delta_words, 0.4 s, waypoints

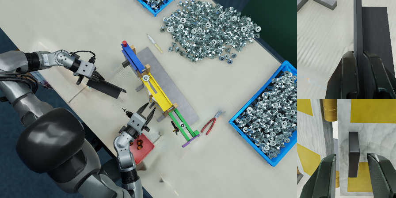R 7 900 115, 59 20 78, 80 1 -60, 25. L -185 922 226, 73 59 -33, -42 1 -91, 5. Camera 1013, 0 99 16, 100 0 0

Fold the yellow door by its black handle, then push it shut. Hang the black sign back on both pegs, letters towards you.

R left 11 up 4 near 17 tipaway 0 open 1 L right 45 up 50 near 14 cw 10 close 5
